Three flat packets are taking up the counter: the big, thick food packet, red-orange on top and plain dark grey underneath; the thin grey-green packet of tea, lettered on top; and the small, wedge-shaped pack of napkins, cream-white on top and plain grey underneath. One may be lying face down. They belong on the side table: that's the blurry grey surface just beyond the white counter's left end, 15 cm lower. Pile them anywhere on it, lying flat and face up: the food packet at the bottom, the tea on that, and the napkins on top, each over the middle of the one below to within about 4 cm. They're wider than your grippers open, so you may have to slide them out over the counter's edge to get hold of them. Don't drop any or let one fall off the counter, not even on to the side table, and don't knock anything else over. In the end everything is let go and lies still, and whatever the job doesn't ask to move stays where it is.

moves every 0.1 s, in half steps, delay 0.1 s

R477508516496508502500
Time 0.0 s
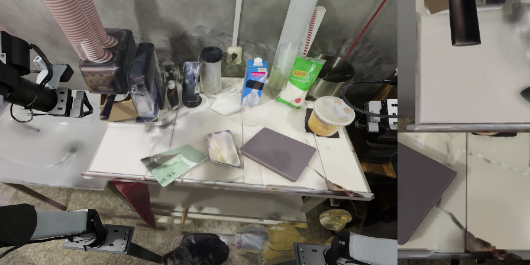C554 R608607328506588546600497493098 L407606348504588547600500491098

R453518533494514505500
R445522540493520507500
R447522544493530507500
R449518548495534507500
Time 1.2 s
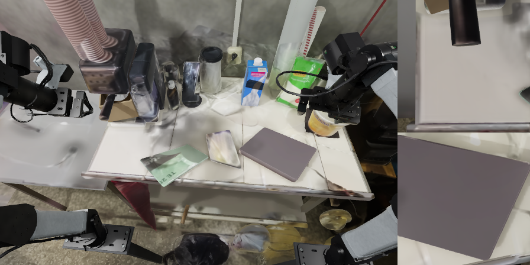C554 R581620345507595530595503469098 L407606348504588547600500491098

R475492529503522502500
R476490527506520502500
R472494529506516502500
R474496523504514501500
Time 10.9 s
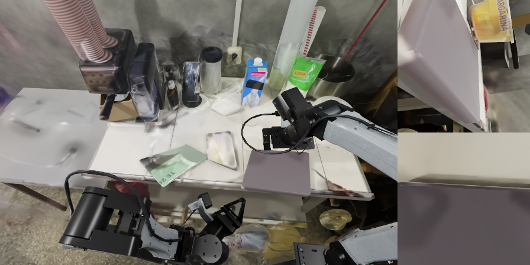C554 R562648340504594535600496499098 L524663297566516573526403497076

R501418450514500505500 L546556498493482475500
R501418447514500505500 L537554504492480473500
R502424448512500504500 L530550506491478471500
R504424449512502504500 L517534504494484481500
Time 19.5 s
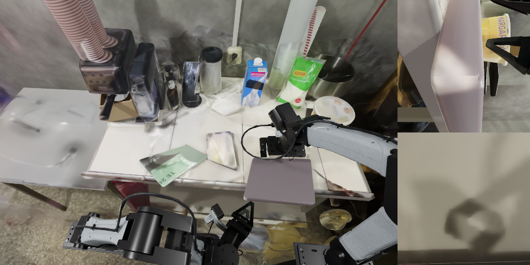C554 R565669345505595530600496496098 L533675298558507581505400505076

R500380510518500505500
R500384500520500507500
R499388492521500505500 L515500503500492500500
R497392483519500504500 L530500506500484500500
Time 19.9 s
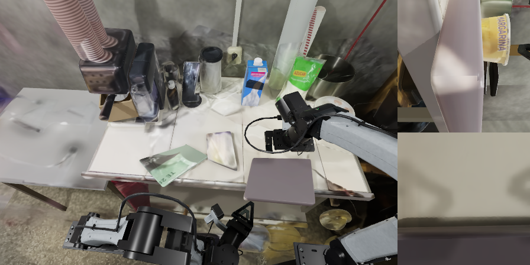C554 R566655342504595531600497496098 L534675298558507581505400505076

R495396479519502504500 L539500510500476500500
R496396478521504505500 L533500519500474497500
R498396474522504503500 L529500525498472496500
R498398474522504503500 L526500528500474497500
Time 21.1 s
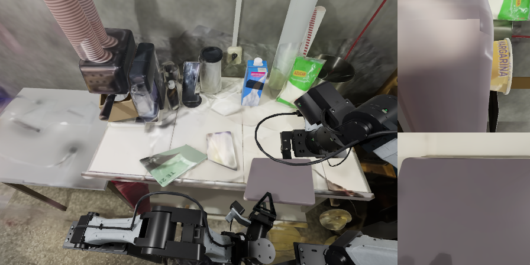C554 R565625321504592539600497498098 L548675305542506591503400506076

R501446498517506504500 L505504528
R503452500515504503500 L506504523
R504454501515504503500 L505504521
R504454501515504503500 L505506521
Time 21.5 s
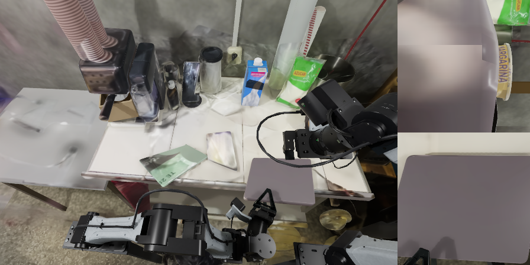C554 R565621319504592540600497498098 L549675308541506591502400506076

R504454501514504505500 L504506522
R503456502514504505500 L504506522
R503462507514504505500 L503506520
R503466510512504504500 L503504517
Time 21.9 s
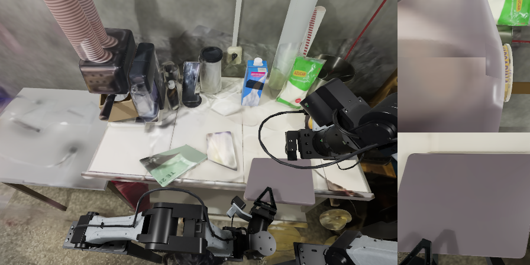C554 R565619317504591541600497497098 L549675309541506591502400506076

R503470510512504504500 L500506514
R503470510512504504500 L500506514
R503472510512504504500 L500506514
R503472510512504504500 L500506514
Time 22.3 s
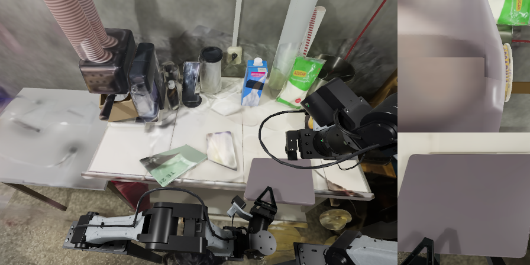C554 R565618317504591541600497497098 L550675309541506591502400506076

R504476508510502502500 L499504512
R503484507506502502500 L501502506
R501492506
R500498503
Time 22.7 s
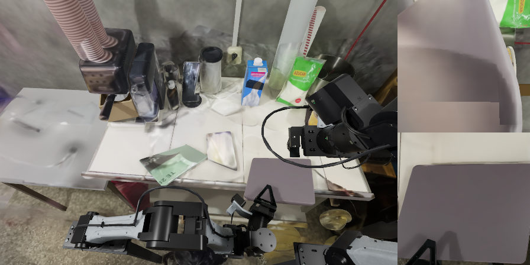C554 R565615318503589546600499496098 L550675311540506591503400506076

hold
hold
L498500499500500500460
L500500500500500500460
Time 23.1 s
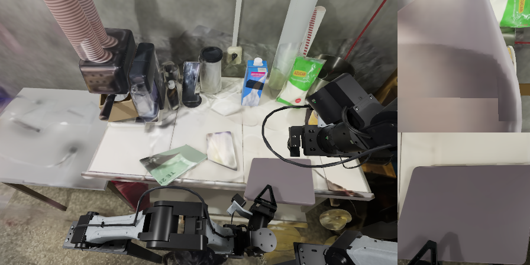C554 R565615318503589546600499496098 L550676311540507591504400506065

L500500500500500500460
L500500500500500500464
L500496500500500500472
L498496499502500501472
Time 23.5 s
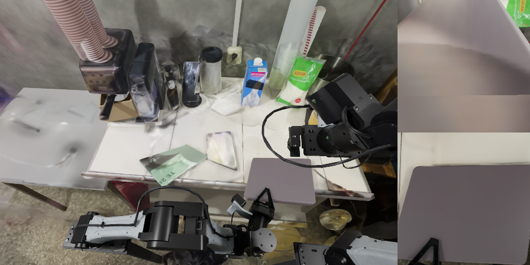C554 R565615318503589546600499496098 L550676311540507591504400506029

L498496499502500501472
hold
hold
hold
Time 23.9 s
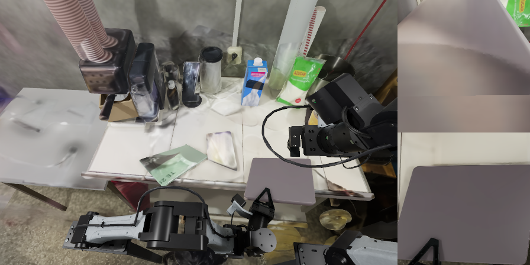C554 R565615318503589546600499496098 L550676311540506591504400505029

hold
L495482497498504503490
L492464494494510505490
L486436488491518509490
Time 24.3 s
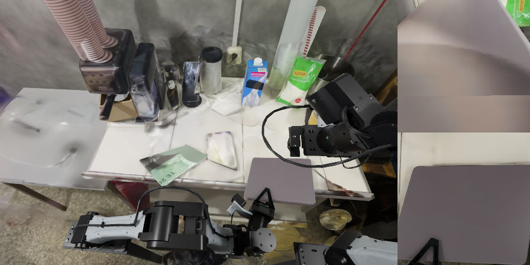C554 R565615318503589546600499496098 L549675311541507591505400506029

L487414484491524509490
L470396484489530512490
L454382485487534515490
L443388491488532514490
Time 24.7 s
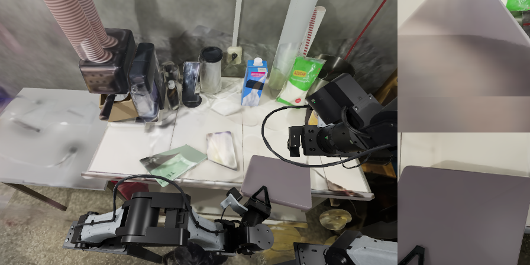C554 R565615318503589546600499496098 L544666310549517586521403508029

L440402499490526508490
L435414506493520507490
L453430508494512501490
L453424508497512498490
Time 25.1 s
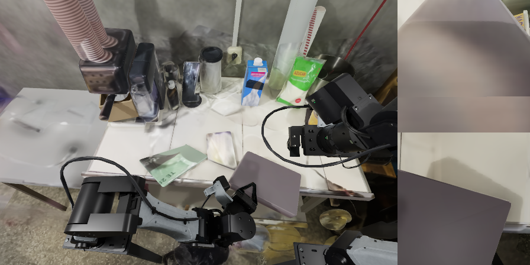C554 R565615318503589546600499496098 L533657309557529577537408508029

L443424509499512502490
L426422511500514507490
L448422512498508499490
L448424512500510500490
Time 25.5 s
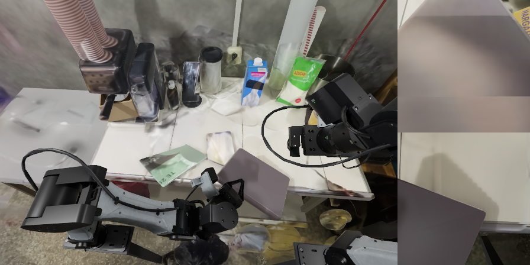C554 R565615318503589546600499496098 L523651310560536572547412505029

L440430509499514504490
L426428511500516507490
L449428510501510498490
L450428509501510498490
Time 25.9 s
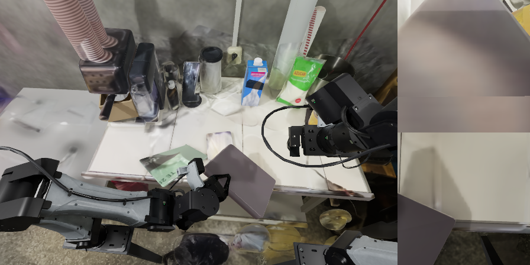C554 R565615318503589546600499496098 L512645312561543567557418501029

L441438507501512506490
L425434513503514510490
L448434512503510500490
L447436509504510501490
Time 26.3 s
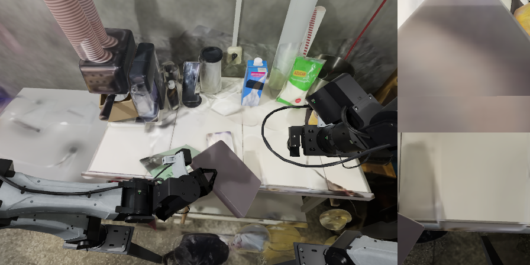C554 R565615318503589546600499496098 L502639313561549562565424496029

L440444509504510508490
L428438513505512511490
L451432510506508499490
L456424511507508497490
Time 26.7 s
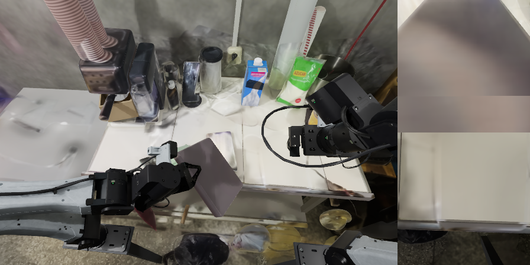C554 R565615318503589546600499496098 L490637315557557559574434491029

L450422512506508502490
L436414518508506506490
L458412514511506495490
L458412514511504495490
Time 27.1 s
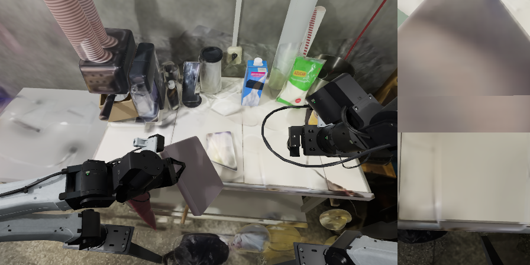C554 R565615318503589546600499496098 L480634316552564556582443488029

L445420515510504502490
L432420520510502507490
L454422517511502498490
L454422517513502499490
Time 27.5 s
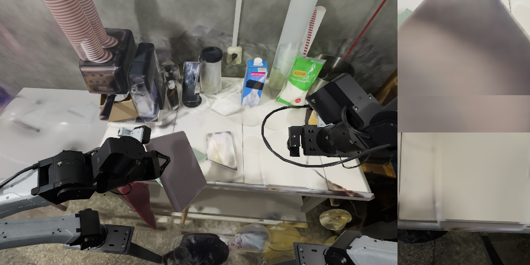C554 R565615318503589546600499496098 L469628319546568556587453485029

L442428516510500507490
L427428520509498511490
L451430517512500504490
L450432516512500504490
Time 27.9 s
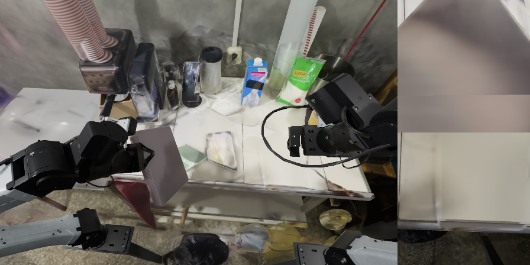C554 R565615318503589546600499496098 L458623321538573557592464485029

L440436516509498509490
L423436522510494514490
L449440518511496508490
L449448518510498510490
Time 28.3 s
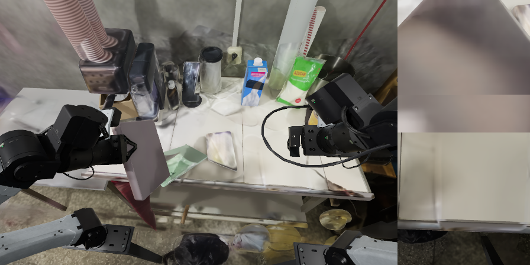C554 R565615318503589546600499496098 L447618324528576558596474487029

L439456518508496513490
L422454521507494517490
L445456515509498511490
L446464514510502514490
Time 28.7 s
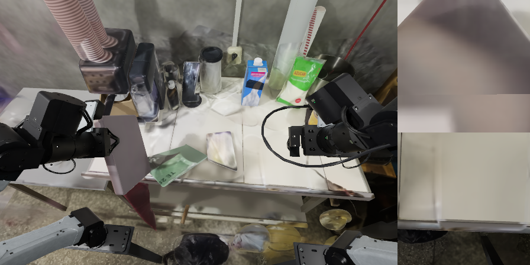C554 R565615318503589546600499496098 L435614327517579559598484492029

L436470514508502516490
L421472515508502520490
L443470511510506514490
L448476508511510515490
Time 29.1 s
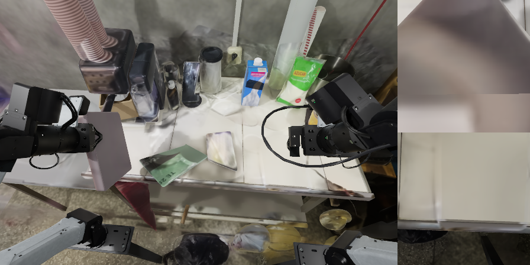C554 R565615318503589546600499496098 L423613329507580559600495495029

L443482509510510517490
L427488510511508520490
L448488508510510517490
L453498508510514517490
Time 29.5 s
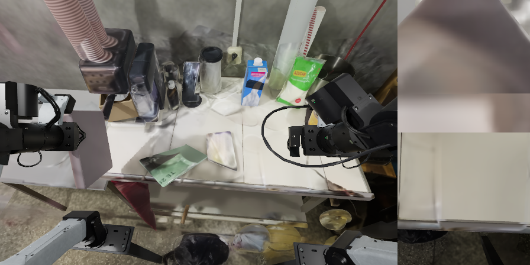C554 R565615318503589546600499496098 L411613331498580560600506496029

L447510506507514517490
L431516508508512523490
L453510504509514519490
L456512503511516520490
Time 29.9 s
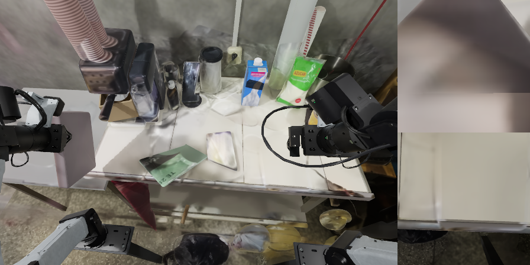C554 R565615318503589546600499496098 L399616332490579560599516495029

L451514504512514521490
L438518505513512524490
L459512503510512517490
L460516501511514520490
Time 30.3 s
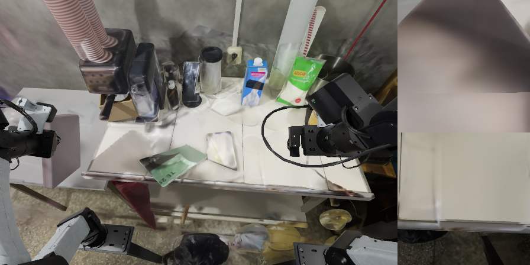C554 R565615318503589546600499496098 L388621333483576562596527493029

L452520505514516522490
L441526505513514526490
L462518502511514520490
L465518505511514520490
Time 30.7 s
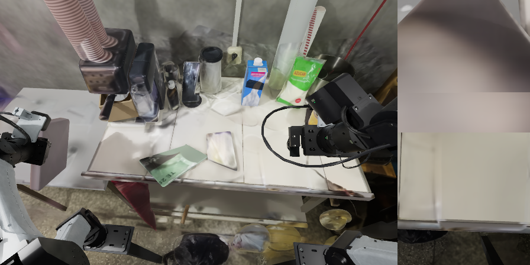C554 R565615318503589546600499496098 L377627333476572565592538491029

L455522508511514522490
L444532507512514525490
L462526505507514517490
L464528506507516517490
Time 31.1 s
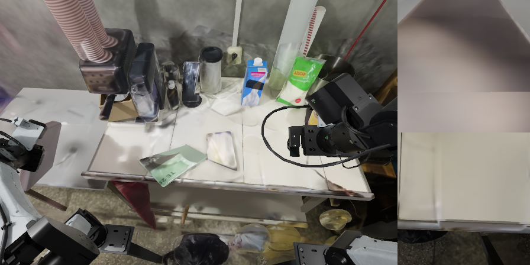C554 R565615318503589546600499496098 L367633333470567568586550489029

L457528509511516522490
L445536508512516525490
L468530507507514517490
L470530508507516517490
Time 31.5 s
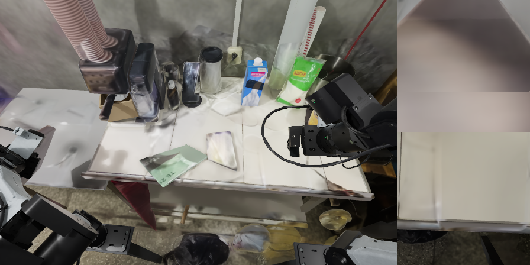C554 R565615318503589546600499496098 L357640333465562571579560486029

L461530510509518521490
L450540509510518524490
L471534506508516516490
L474534509508518516490
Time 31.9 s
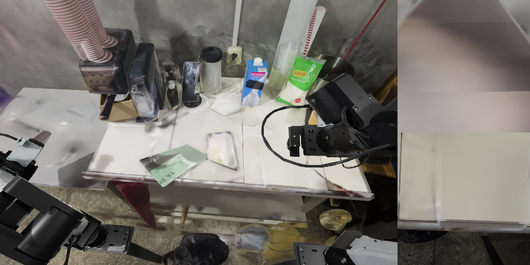C554 R565615318503589546600499496098 L348648333462556573570570483029

L468532511511520520490
L456542511511520522490
L463554508509522521490
L465556507511526520490
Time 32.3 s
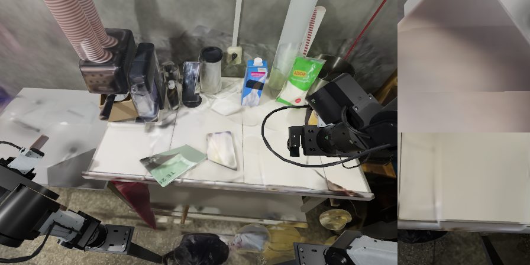C554 R565615318503589546600499496098 L339656334460549577559578481029

L467556509512528521490
L486532510510522514490
L486530512511524515490
L477528516515528520490
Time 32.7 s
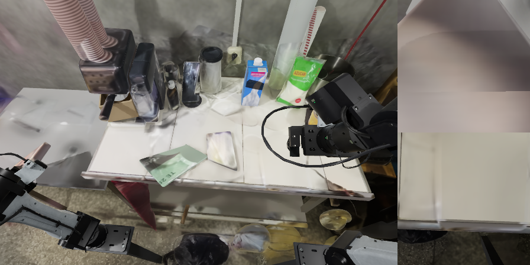C554 R565615318503589546600499496098 L332668334462544581550584478029

L465546512515528520490
L474526513514524515490
L467514516515526520490
L460516518519528525490
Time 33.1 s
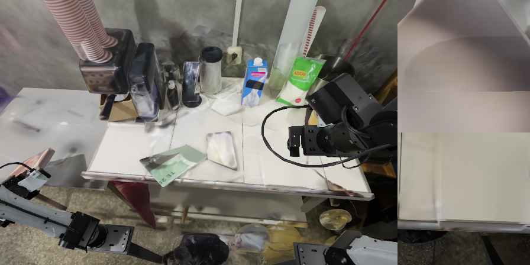C554 R565615318503589546600499496098 L328679334467540585542587476029

L452532515519530528490
L471524509516524519490
L475524512517526517490
L468524514519528521490
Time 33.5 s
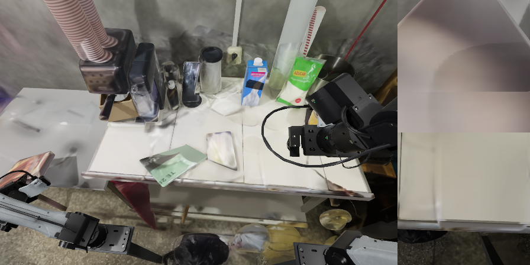C554 R565615318503589546600499496098 L321688334471532590530592477029

L459538513520530524490
L475526507516524516490
L483526507517526517490
L479528509521530519490
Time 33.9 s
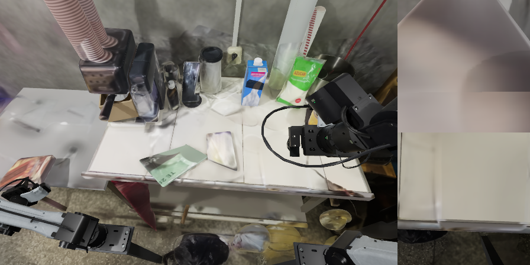C554 R565615318503589546600499496098 L314698335477525594520596479029

L477538508521530519490
L492524504516524512490
L502516504517524507490
L504518505515522503490
